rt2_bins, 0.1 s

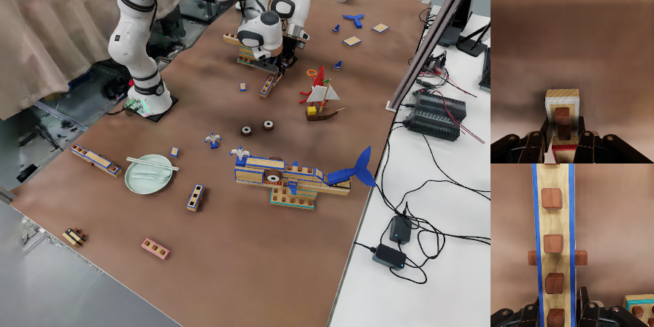R 413 -90 53, -1 35 -94, -100 -1 1, 40. L 415 -24 18, -1 -53 -85, 100 0 -1, 31. Camera 838 -1160 901, -28 50 -82, 88 48 -1

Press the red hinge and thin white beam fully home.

0 127 128 128 127 128 128 253 128 128 128 128 128 128 255
